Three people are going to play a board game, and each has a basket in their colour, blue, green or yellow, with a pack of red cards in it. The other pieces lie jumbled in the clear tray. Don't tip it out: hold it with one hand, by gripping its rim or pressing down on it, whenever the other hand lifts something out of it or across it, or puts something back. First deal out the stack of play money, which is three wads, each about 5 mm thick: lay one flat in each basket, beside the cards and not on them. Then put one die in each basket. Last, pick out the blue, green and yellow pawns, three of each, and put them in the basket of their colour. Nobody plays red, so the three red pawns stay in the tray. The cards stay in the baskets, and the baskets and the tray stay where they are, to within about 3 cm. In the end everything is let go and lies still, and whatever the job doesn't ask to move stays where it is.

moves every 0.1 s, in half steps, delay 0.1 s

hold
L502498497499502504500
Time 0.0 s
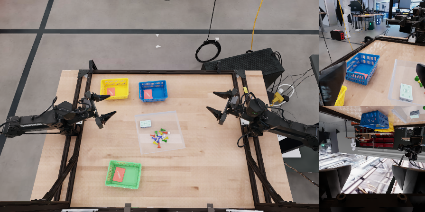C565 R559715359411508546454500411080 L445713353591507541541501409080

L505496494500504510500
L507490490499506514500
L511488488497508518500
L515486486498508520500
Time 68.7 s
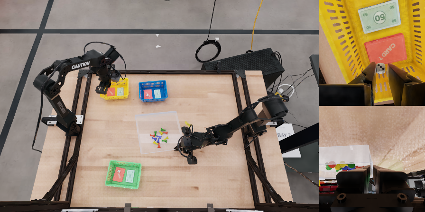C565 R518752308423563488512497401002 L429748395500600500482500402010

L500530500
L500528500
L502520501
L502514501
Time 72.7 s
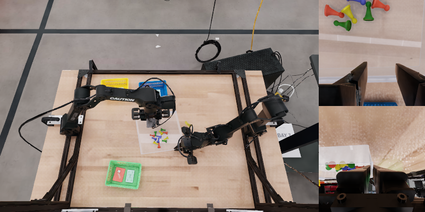C565 R518752308423563488512497401002 L491746339500600499400500504029

L518508441500526500500
L506504477500510500500
L501502496
hold
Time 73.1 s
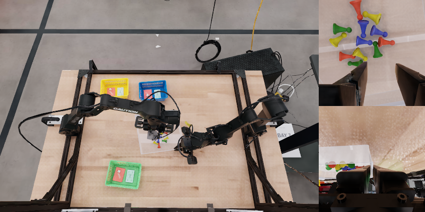C565 R518752308423563488512497401002 L493747332500600499401500515029

hold
hold
L500512500500502500491
L502524501500504500491
L501532498500506500494
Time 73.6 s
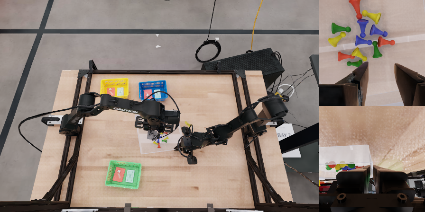C565 R518752308423563488512497401002 L493749332500600499401500516021

L501528498
L501526498
L502530501
L500530500
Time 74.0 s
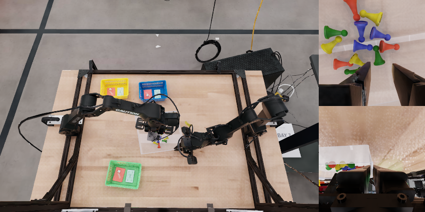C565 R518752308423563488512497401002 L493755332500600499402500518021

L500518500
L500512500
L500510500
L497510500
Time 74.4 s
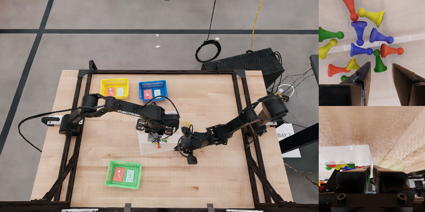C565 R518752308423563488512497401002 L493758332500600499402500518021

L498508499
L500502500502500501480
L500500500502500501480
L500502500500500500486
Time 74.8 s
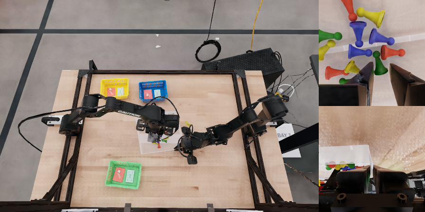C565 R518752308423563488512497401002 L493758332500600500402500518015

L500502500500500500486
L500500500500500500486
L500488500
L499476502
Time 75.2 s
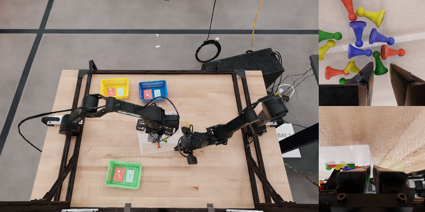C565 R518752308423563488512497401002 L493758332500600500402500518015

L500468500
L500470500
L500468500
L500468500
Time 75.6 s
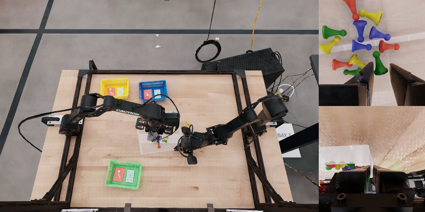C565 R518752308423563488512497401002 L493752332500600500402500518015

L500470500
L500484500
L500494500
hold
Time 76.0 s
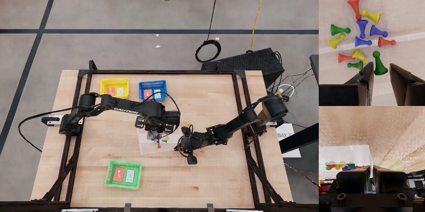C565 R518752308423563488512497401002 L493748332500600500402500518015

hold
L499498484
L492490443
L477482389
L457474348
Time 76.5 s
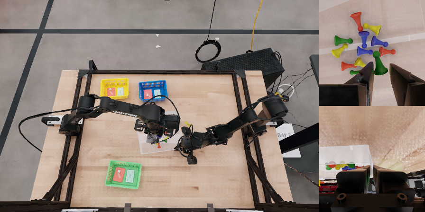C565 R518752308423563488512497401002 L491746321501600500402501519015

L435470327499498502490
L417468324
L404472339499498502490
L401474364
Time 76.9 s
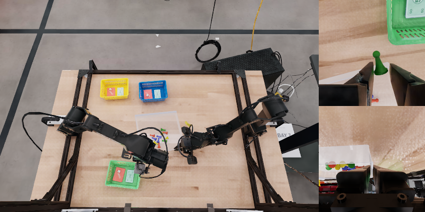C565 R518752308423563488512497401002 L476740287500600500402500518015

L416480402
L445486443
L478496479
L497498498
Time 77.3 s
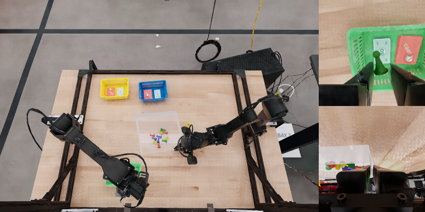C565 R518752308423563488512497401002 L464737273500600500402500517015

hold
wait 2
L500512500
L500522497
L501532498
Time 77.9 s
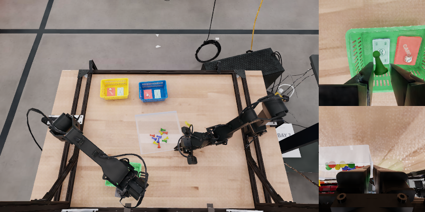C565 R518752308423563488512497401002 L464739274500600500401500517015

L500532500
L500532500
L500524500
L500526500
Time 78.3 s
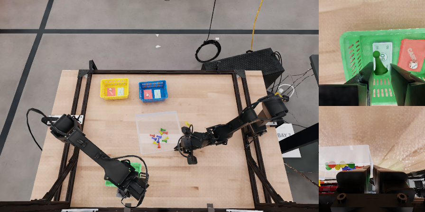C565 R518752308423563488512497401002 L464745274500600500401500517015

L500528500
L500532500
L500530500
L500530500
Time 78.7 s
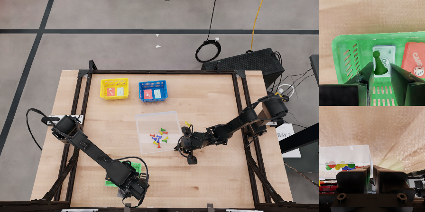C565 R518752308423563488512497401002 L464751274500600500401500517015

L500524500
L500520500
L500514500
L500508500500498500514
